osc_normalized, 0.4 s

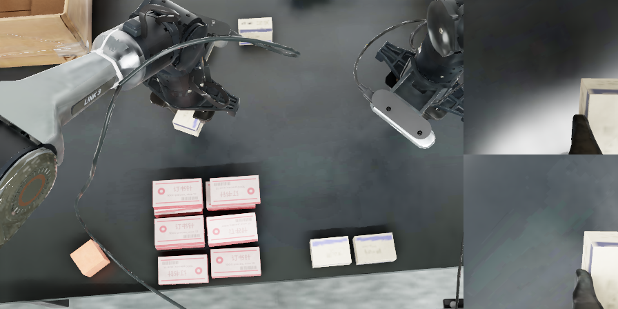R 311 -231 72, 0 0 -100, 70 71 0, 36. L 317 76 74, 0 0 -100, -39 -92 0, 36. Camera -3 -1 853, 31 3 -95, -3 -100 -4

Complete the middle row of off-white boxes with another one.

[-0.210, 0.099, 0.015, 0.004, -0.007, -0.276, 0.41, -0.136, -0.121, 0.017, -0.001, -0.001, -0.176, 0.42]
